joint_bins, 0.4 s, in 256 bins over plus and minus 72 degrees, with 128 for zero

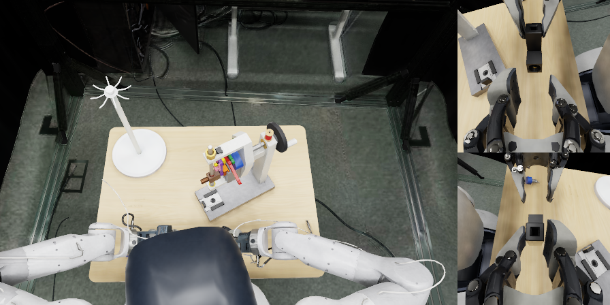R joints -39 -22 -2 -126 -53 -20 1, 252 -3 159, 7 93 -36, 99 0 17, 23. L joints 30 -23 18 -118 62 -16 18, 256 68 147, 7 -92 -40, -98 1 -19, 38. Camera 17 -44 1255, 44 -3 -90, -1 -100 2

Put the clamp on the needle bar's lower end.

128 128 128 128 128 128 128 0 128 127 128 129 128 128 128 77
